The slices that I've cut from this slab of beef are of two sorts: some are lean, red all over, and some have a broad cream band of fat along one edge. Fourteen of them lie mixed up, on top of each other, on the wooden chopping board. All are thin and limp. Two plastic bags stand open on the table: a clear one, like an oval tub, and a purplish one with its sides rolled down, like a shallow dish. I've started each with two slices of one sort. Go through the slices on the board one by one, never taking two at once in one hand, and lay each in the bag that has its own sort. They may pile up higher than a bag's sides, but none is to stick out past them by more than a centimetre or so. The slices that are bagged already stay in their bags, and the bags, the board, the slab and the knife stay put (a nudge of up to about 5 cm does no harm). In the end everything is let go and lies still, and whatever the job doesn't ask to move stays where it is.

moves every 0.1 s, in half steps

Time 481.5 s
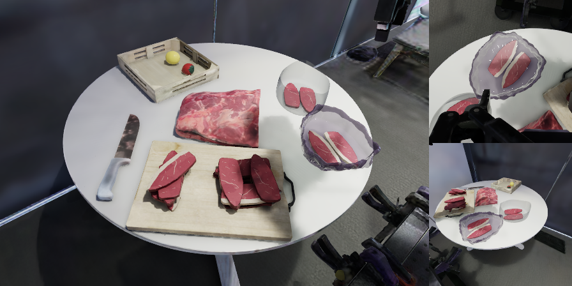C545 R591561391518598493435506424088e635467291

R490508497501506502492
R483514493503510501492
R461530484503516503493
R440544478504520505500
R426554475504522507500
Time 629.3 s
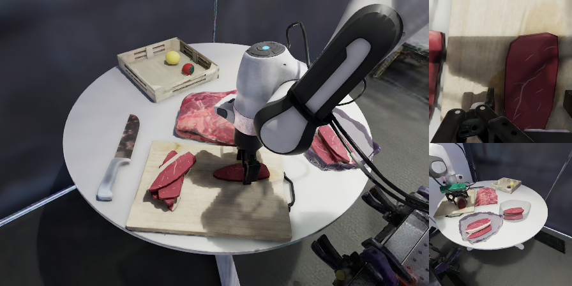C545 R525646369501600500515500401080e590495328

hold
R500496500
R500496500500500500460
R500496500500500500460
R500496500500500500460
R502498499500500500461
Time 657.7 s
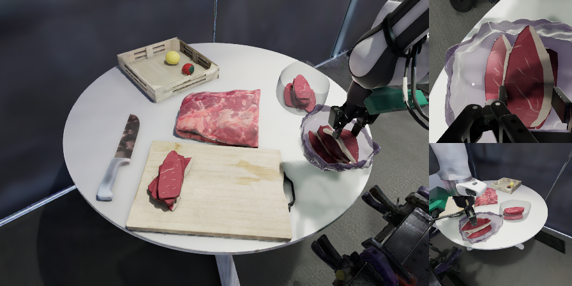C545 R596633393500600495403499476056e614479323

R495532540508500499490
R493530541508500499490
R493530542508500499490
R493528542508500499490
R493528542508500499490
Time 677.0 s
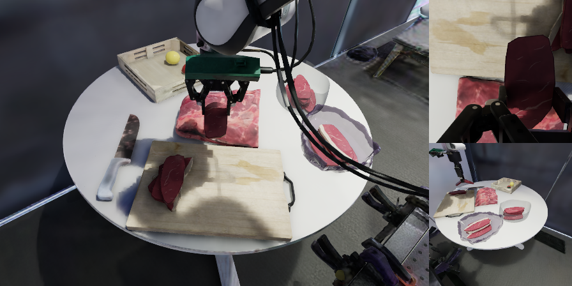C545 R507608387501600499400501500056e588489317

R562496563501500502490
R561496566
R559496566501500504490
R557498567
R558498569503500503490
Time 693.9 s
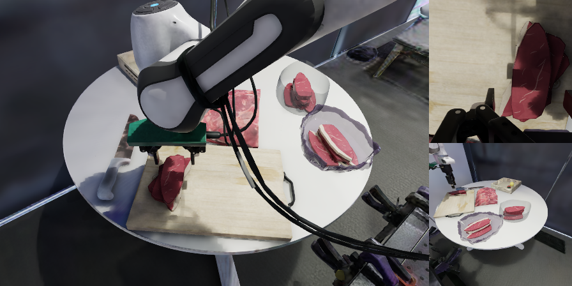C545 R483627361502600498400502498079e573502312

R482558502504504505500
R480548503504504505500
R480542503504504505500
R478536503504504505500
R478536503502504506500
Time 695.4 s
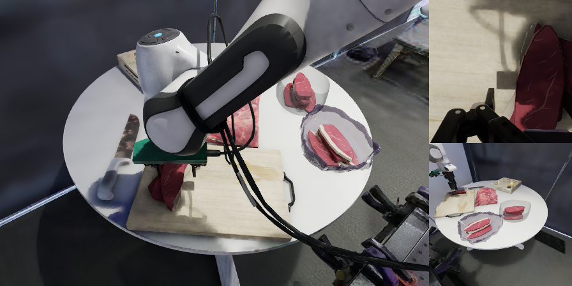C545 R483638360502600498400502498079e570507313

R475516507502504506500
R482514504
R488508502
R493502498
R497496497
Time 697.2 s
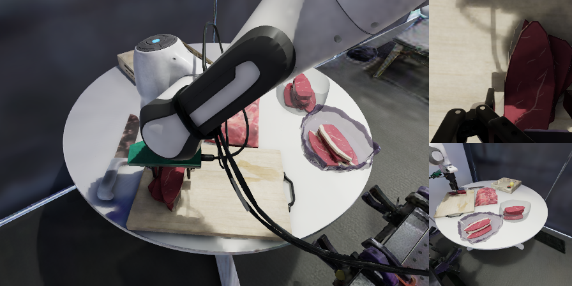C545 R480640361500600499400500500079e569510313

R504496499
R502496499
R502496499
R502496499
hold
hold
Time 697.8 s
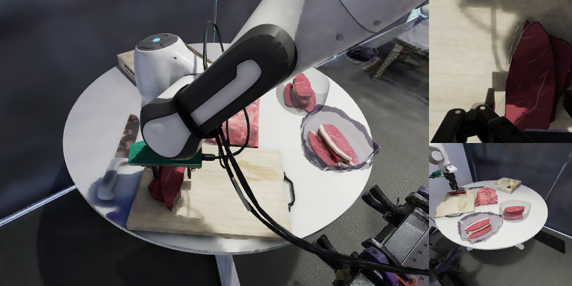C545 R480639361500600499400500500079e569509313

hold
hold
hold
R500500500500500500460
R498500501500500500460
R498500501500500500460
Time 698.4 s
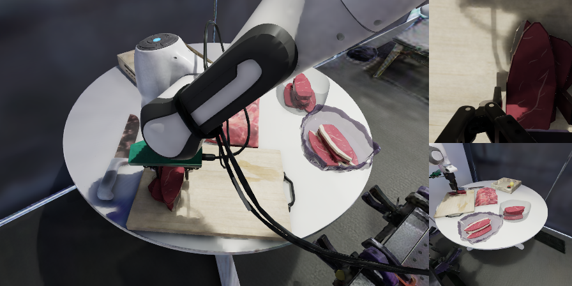C545 R481639361500600499400500500061e569509313

R498500501500500500461
R500500500500500500471
R500502500500500500471
R500490500500500500471
R500478500
R501434502
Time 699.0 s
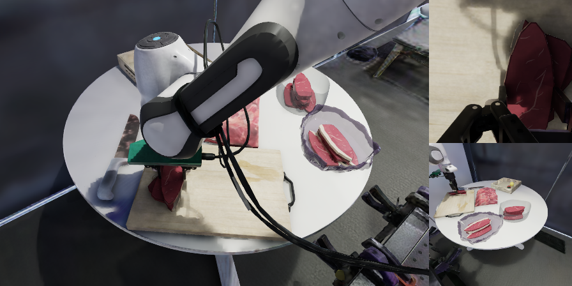C545 R480638361500600499400500500056e570508313

R505394502
R518366511
R534352518
R560366539
R578388555
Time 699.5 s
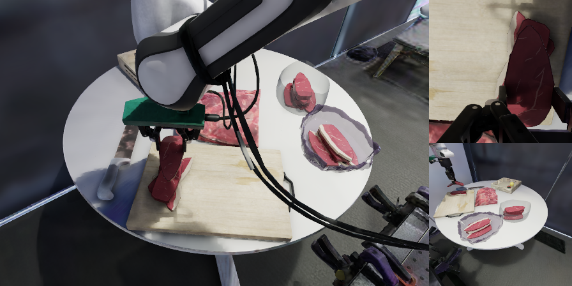C545 R482615366498600500400498501056e577497311

R590426564499500496490
R591458566
R585478562
R579490557
R575494557499500496490
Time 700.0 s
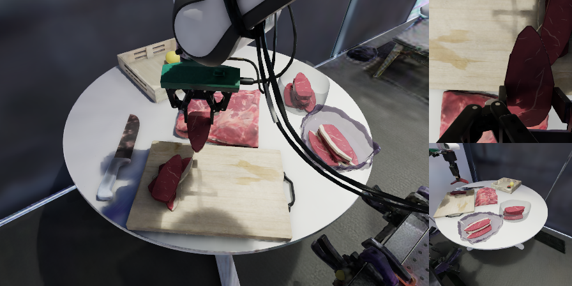C545 R498608379500600499400500502056e585490314

R569494559
R568494561
R568494563
R566494564501500502490
R566492564
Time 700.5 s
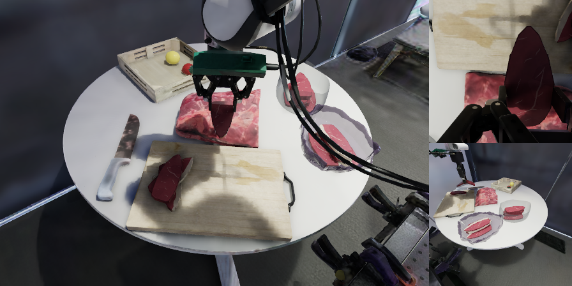C545 R511608391502600499400502503056e589489317

R565492564501502502490
R560492564
R559494566
R559494566
R559496566
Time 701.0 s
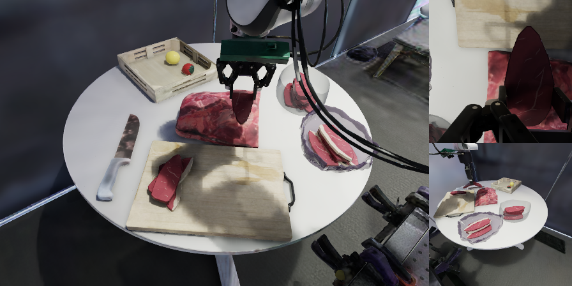C545 R525608403502600498400502505056e593488321

R560496568501500504490
R560496570
R560496570
R558498571503500501490
R557498573
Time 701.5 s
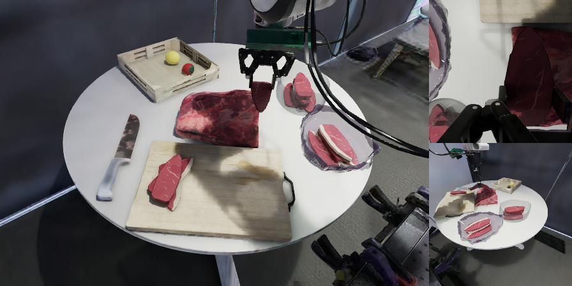C545 R538608415501600498400501506056e597488325

R553498575503500501490
R552500577
R554500583501500502490
R552504584
R553506587500500500490
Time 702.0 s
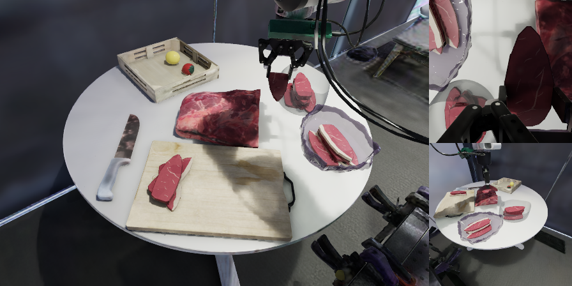C545 R551607427500600499400500508056e600489329

R553508587
R552508584500500500490
R552506584
R555506585497500499490
R554506583
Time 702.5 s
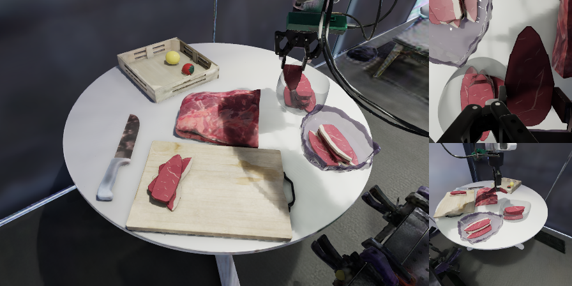C545 R564607439500600500400500510056e603492335

R555508587
R555512587
R555516587
R552530584
R551542582
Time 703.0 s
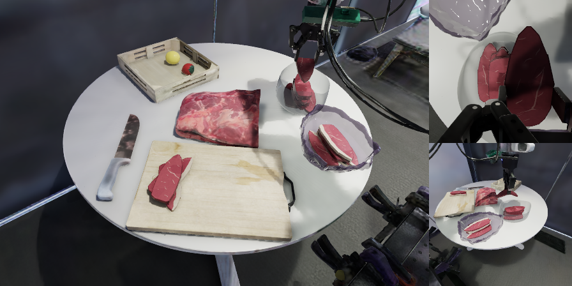C545 R576608452500600500401500510056e606497343

R548550579
R536568568
R526582557
R514588548
R503570539
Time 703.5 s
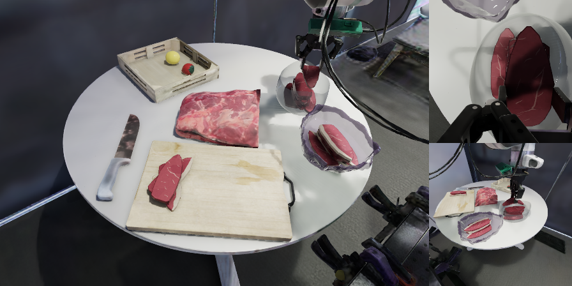C545 R585620459501600498401501510056e606506350

R495562535
R490554533
R490548531
R491546529
R493542528
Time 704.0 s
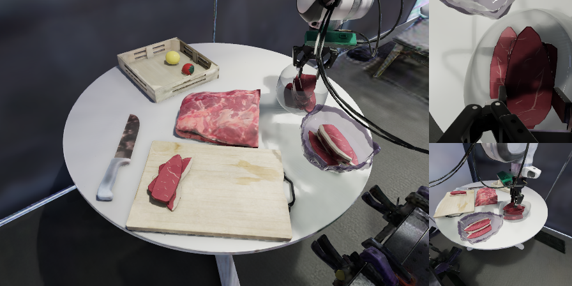C545 R585628460502600497400502510056e606512353

R493536528
R493532528
R493532528
R492532526
R492532526
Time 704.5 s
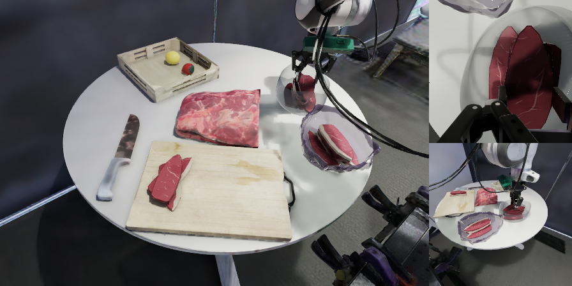C545 R585632460502600497400502510056e605514354

R492526526
R492520526
R492516526
R491514524
R491514524
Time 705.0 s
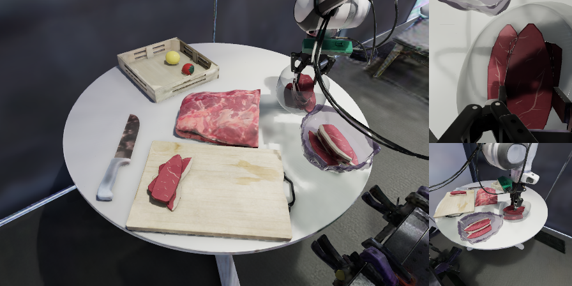C545 R584633461501600498400501509056e605515355

R495512521
R497510516
R499506509
R499500504
hold
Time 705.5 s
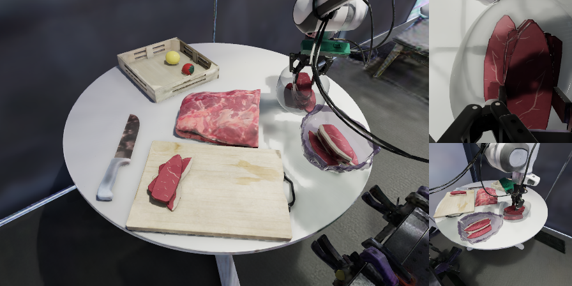C545 R584635463500600499400500509056e606518356

hold
R501498496
R501498496
R501498496
R501498496
R501498496
R502498495
R502498495
R501498496
R501498496
R502498495
R502498495
R501498496
R501498496
R502498495
R502498495500502500524
R502498495500502500524
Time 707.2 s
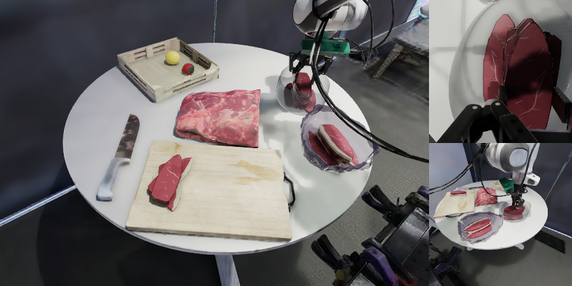C545 R584635463500600499400500509060e606518356

R501486496500502500524
R499474496500502500515
R494448494500502500506
R491428486
R479420471
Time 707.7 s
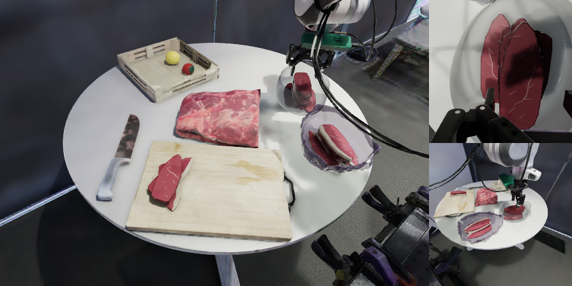C545 R582628463499600500400499508080e606514354

R472420457
R463434443497504497500
R456450433496504495500
R452468428496504495500
R451482426498506494500
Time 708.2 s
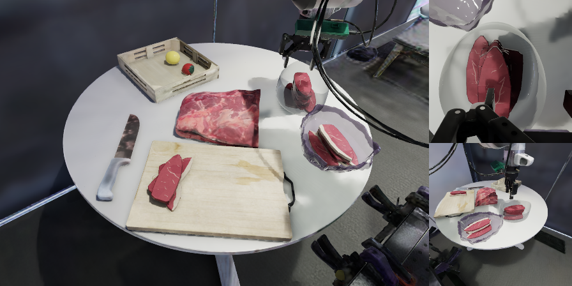C545 R571617454498600499400498507080e603504347

R452490428498506494500
R451494432501506496500
R449496437503508497500
R448498440503508497500
R448498442503508497500
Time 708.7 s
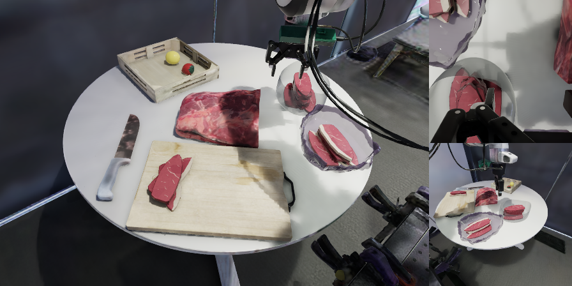C545 R559617440499600497400500507080e599499340

R446496442504508499500
R445496445506508498500
R445496445506508498500
R443496446506508498500
R441496446504508499500
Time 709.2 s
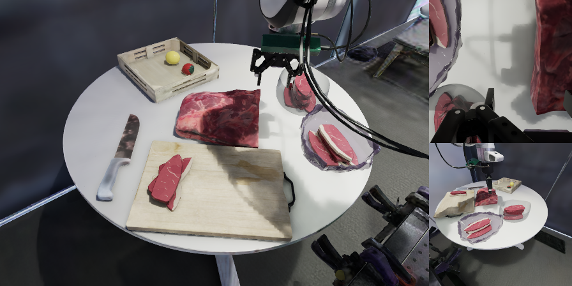C545 R547617427500600497400501509080e596495334

R441496446504508501500
R439496447504506501500
R440496449504506501500
R439496447504508499500
R440496449504508499500
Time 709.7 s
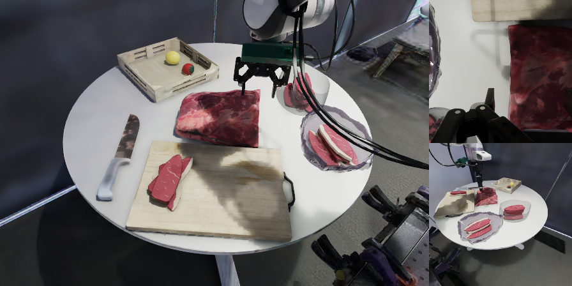C545 R535617415500600497400501509080e593493328

R438496449506508500500
R436496450506508500500
R438496449504508501500
R436496450504508501500
R437496452504508501500
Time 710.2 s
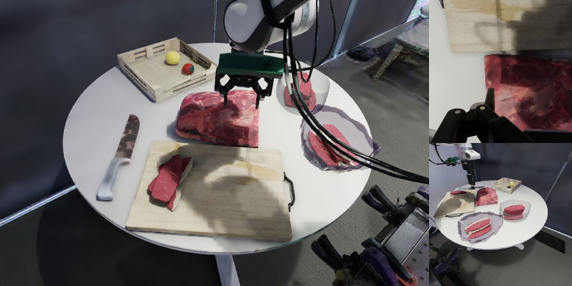C545 R522617402500600497401501510080e589492323

R437496452504508501500
R435496453504508501500
R435496453504508501500
R433498453504508501500
R431498454504508501500
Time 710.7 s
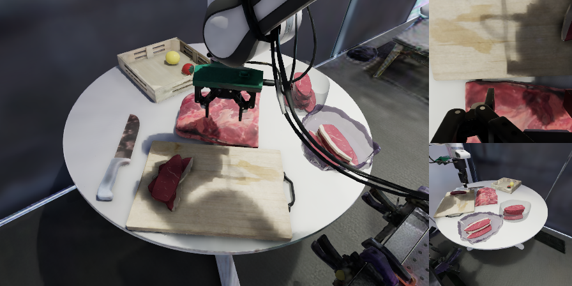C545 R510617389501600497401501511080e586492319

R428496457504508501500
R426496458504508501500
R422498459504508501500
R422502459504508501500
R423508461504508499500
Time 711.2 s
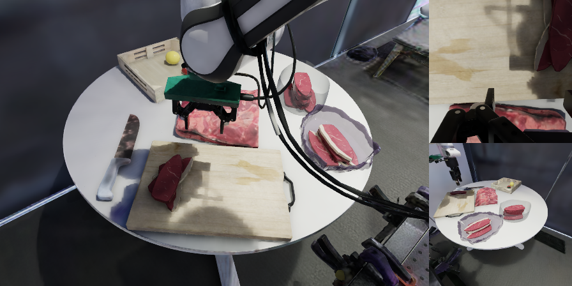C545 R498615376499600498401500512080e583492314

R421514462504508499500
R421520462503508497500
R438520481503508497500
R444524485501506497500
R450526490501506497500
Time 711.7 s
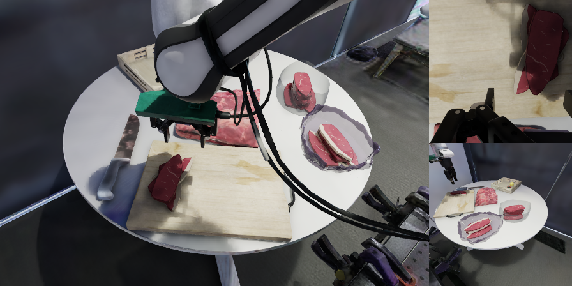C545 R488617367499600499401499513080e579495311

R450526490501508496500
R458522495501508496500
R464526500501506496500
R470528504501506497500
R472530505501506497500
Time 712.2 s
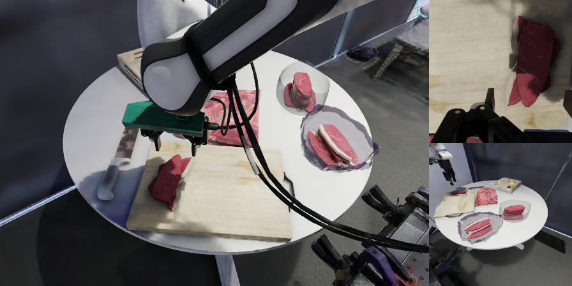C545 R484620363499600498401499513080e576498310

R473530507501506497500
R473528507501506497500
R471528508501506497500
R471528508502506499500
R473526507502506499500
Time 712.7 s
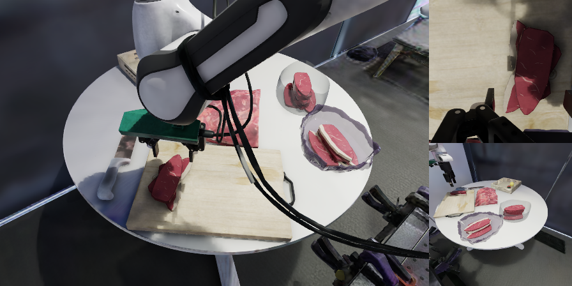C545 R482623361500600498401500513080e574500311

R476520510502506499500
R477516512502506499500
R477512514502508499500
R478512516502508499500
R480512515502506499500
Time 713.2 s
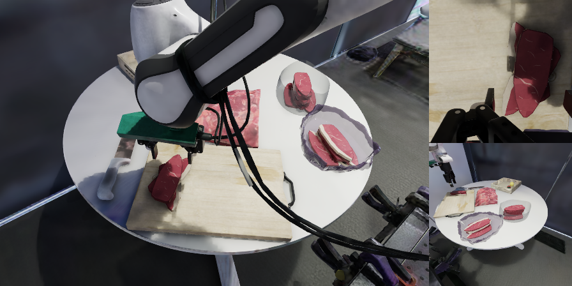C545 R482624361500600498401500514080e574501311

R480512515502506499500
R484510514
R487506511
R493500509
R498496507
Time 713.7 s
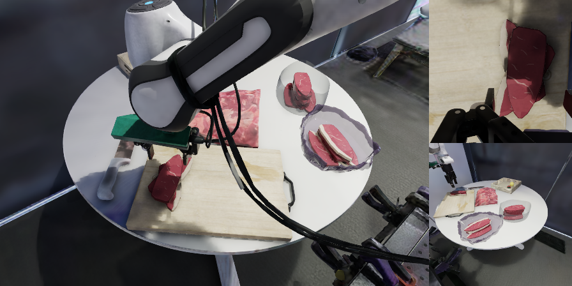C545 R479626362500600499401500516080e572504311

R503494503
R504494501
R506498498
R506498498
R505498496
R503498497
R503498497
R503498497
R503498497
R503498497
R503498497
R503498497
R503498497
R503498497
R503498497
R503498497
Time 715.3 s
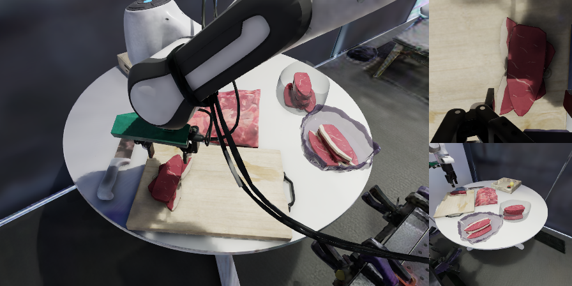C545 R479626363501600499401501516080e572504311

hold
hold
hold
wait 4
R496522499
R492542496503502501500
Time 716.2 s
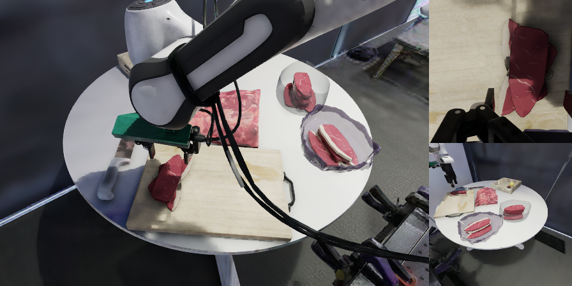C545 R480626362501600498401501516080e572503311

R491542499
R485552501
R482556504503506503500
R481558507501506504500
R481546507501506504500
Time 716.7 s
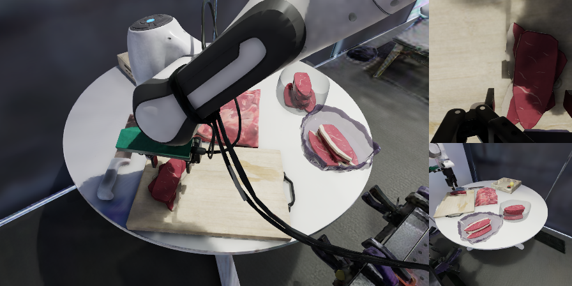C545 R481633361502600499401502516080e570506311

R479542507501506504500
R477536508501506504500
R475536508501506504500
R475536508501506504500
R474536509502506506500
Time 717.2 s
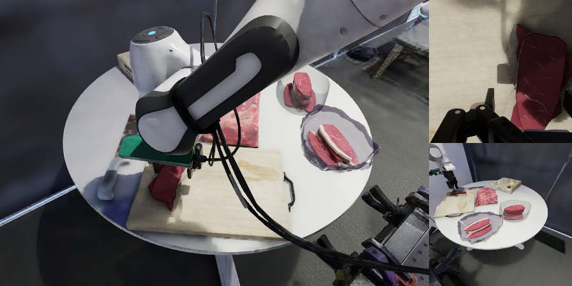C545 R481637360503600499401503517080e569508312

R474536509502504506500
R474534509502504506500
R474528509501504504500
R474522511499504504500
R474518511499506504500
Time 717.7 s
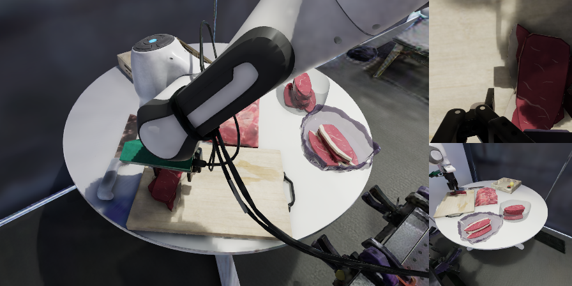C545 R481640360502600499401502516080e568510312

R474516511499506504500
R476516510499506504500
R476516510499506504500
R480516509
R483512506
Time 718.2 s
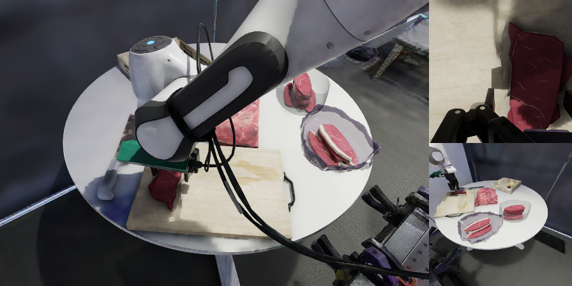C545 R479641361501600499402501518080e567512312

R489508504
R494502500
hold
R501496497
R503496497
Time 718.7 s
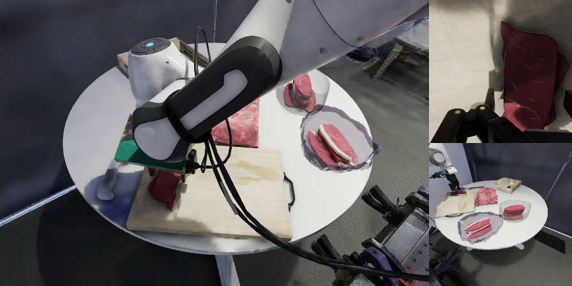C545 R478642362500600499402500519080e567513313

R503496497
R503496497
R504496499
R504496499
R504496499
R504496499
R504496499
R504496499
R504496499
R506498498
R506498498
R506500498
R506500498
hold
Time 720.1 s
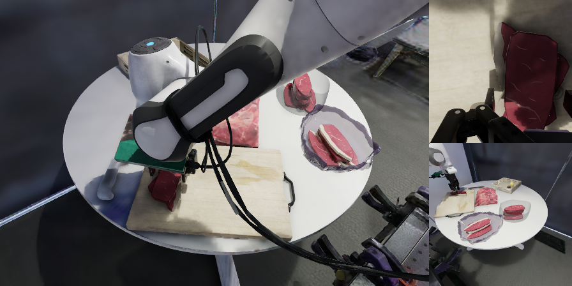C545 R478642362500600499402500519080e567513313

hold
hold
hold
hold
hold
R498500501502498499460
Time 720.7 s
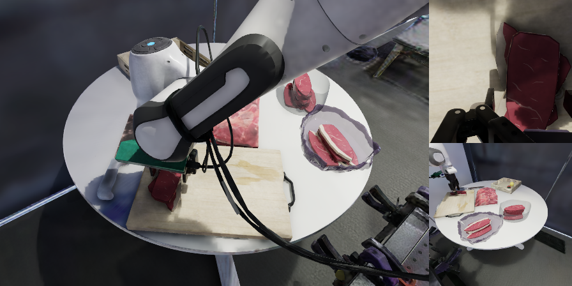C545 R478642362500600499402501519078e567512313

R498500501502498499460
R498500501502498499460
R498500501502498499461
R500500500500498500471
R500502500500498500471
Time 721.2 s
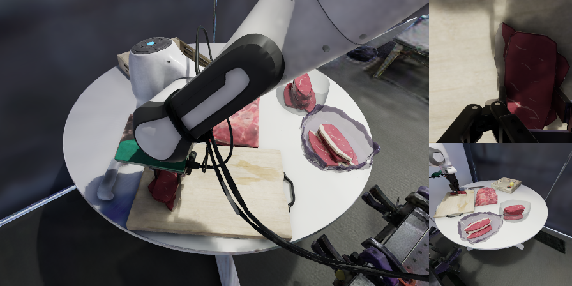C545 R478641362500600499402500519056e567512313

R501502502500498500471
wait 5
R501500502
hold
hold
R501488502
R501476502
R501434502
